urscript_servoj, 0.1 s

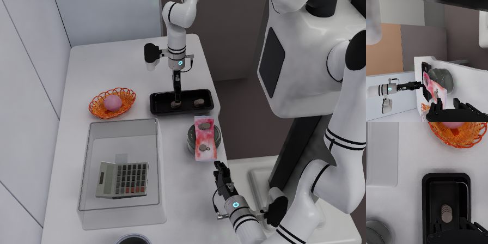R joints 45 86 -138 -85 -116 -74 233, 306 -209 66, 0 0 -100, 3 -100 0, 44. L joints -12 -112 48 35 114 107 46, 216 142 99, 13 -93 -33, 4 34 -94, 30. Camera 360 596 855, -6 -65 -76, -100 10 0
servoj([0.7924, 1.4981, -2.4043, -1.4760, -2.0259, -1.2919, 4.0592]) # right
rq_move(75) # right
servoj([-0.2041, -1.9556, 0.8450, 0.6037, 1.9880, 1.8687, 0.8072]) # left
rq_move(132) # left

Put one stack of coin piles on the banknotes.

servoj([0.7845, 1.5297, -2.4199, -1.4199, -2.0414, -1.2585, 4.0343]) # right
rq_move(73) # right
